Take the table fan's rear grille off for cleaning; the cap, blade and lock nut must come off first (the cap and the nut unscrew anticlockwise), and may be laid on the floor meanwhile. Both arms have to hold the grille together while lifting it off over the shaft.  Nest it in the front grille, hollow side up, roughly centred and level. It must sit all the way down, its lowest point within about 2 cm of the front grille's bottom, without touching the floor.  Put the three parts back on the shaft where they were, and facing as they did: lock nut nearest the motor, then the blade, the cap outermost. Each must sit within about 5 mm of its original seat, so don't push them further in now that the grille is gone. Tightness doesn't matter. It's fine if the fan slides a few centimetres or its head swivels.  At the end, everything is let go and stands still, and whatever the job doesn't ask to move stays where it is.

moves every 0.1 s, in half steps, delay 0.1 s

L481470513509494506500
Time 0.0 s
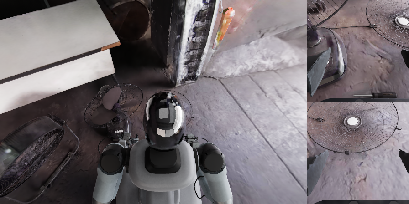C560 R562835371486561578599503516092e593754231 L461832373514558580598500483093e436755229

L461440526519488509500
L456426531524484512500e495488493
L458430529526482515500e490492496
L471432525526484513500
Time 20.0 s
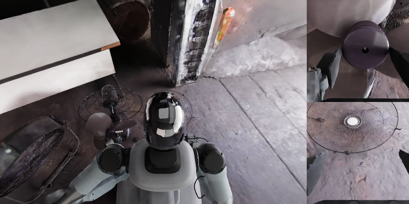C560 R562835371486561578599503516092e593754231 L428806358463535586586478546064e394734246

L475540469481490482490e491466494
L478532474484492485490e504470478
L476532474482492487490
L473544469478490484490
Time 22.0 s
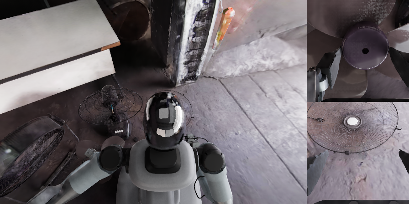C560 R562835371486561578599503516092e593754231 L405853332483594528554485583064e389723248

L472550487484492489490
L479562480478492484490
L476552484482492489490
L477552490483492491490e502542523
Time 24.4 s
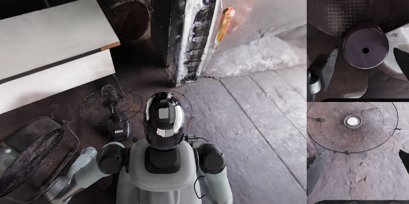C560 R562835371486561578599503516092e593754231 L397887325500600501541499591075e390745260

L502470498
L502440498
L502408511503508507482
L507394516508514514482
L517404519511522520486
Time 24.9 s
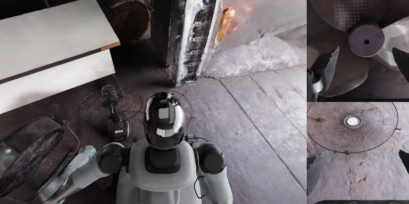C560 R562835371486561578599503516092e593754231 L396874325496600501543500590067e387738259

L521420520512526524495
L526430523514526525500e496470485
L528434525514526525500e500478488
L532438526512524522500
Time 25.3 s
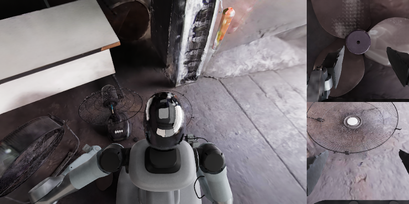C560 R562835371486561578599503516092e593754231 L397859329478597512558503581058e384728257

L532438526512524522500
L532440528512524524500
L534444528512524524500
L537446535512526524500
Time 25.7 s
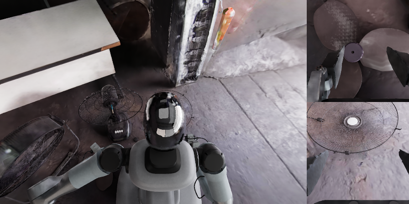C560 R562835371486561578599503516092e593754231 L401846335463589526570509571058e383726258

L535448534512526524500
L534450536512524524500
L534452536512522524500e523542484
L536454537512524524500e528546477
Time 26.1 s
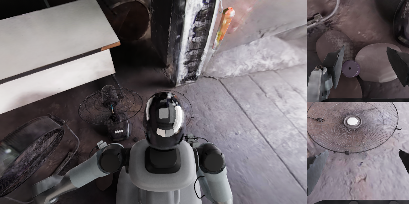C560 R562835371486561578599503516092e593754231 L407835342452578541579518558058e384731260

L534456536512524524500
L534458536510524524500
L534458538510524524500e535540472
L534458540512522526500e543540463
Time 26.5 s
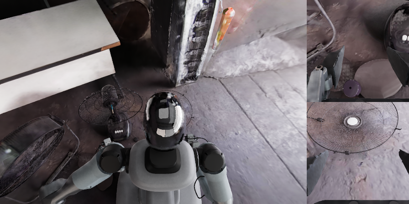C560 R562835371486561578599503516092e593754231 L414824352447561559585531544058e390740256

L530462538512522526500
L529462542512524526500
L527462541512524526500e530524479
L527464543512522526500e535524472
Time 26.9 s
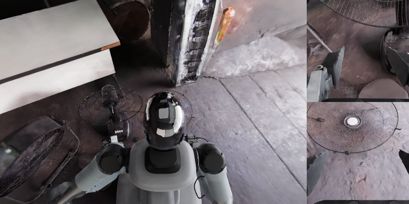C560 R562835371486561578599503516092e593754231 L420815360448547571584542534058e394745254

L524468539509520528500
L525464545511524528500
L527464545510524526500e506510503
L527464545509524528500e508508499
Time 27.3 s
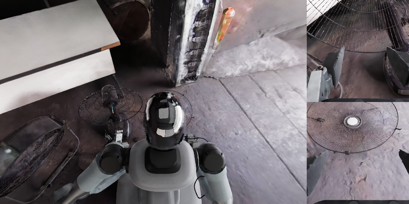C560 R562835371486561578599503516092e593754231 L426807370453530583579556525058e397749253

L521464544511522528500
L520464548511524528500
L522462550511524528500
L518446562510520524500e481498527
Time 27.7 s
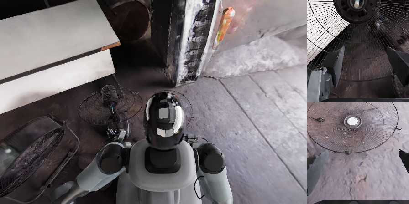C560 R562835371486561578599503516092e593754231 L431799379464514592570569518058e396750256

L512432571509516520500e481496529
L502448547506508511500
L501478516
hold
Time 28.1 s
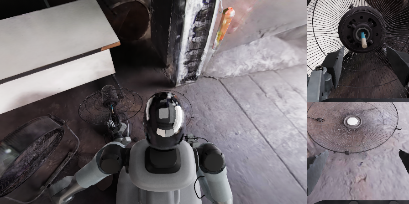C560 R562835371486561578599503516092e593754231 L433789389471505596564576515058e393749261

hold
hold
L491502529
L484504554
L475500561
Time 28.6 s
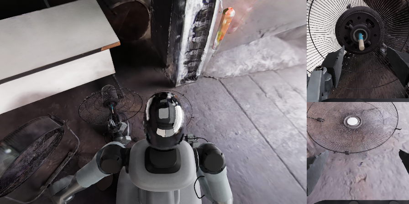C560 R562835371486561578599503516092e593754231 L432790393472506596564576514058e393750263

L484502536
L487502530
L489506530
L485502530
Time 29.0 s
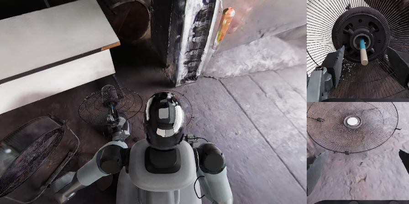C560 R562835371486561578599503516092e593754231 L430790401472506596564576514058e393753267

L488502524
L490502521
L491502517
L491502515
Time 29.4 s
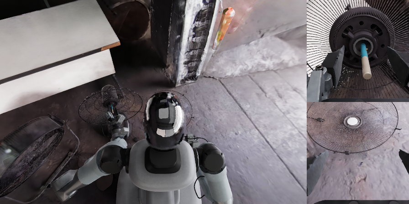C560 R562835371486561578599503516092e593754231 L428790406472506596564576514058e393755269

L491502517
L491502517
L492502511
L493502505500500500460
